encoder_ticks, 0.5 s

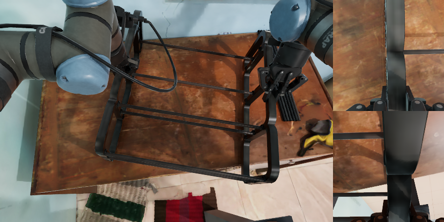R joints -83 -103 -95 -103 103 20, 426 -326 201, -51 14 -85, -27 -96 0, 23. L joints -95 -100 -102 -62 89 10, 554 116 202, 13 -5 -99, -28 -96 1, 23. Camera 207 42 728, 37 -9 -93, -12 -99 5
1108,880,966,874,3225,2272,23,962,913,892,1343,3061,2165,23

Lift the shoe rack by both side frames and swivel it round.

1095,830,1032,844,3196,2223,0,945,908,899,1336,3070,2103,0
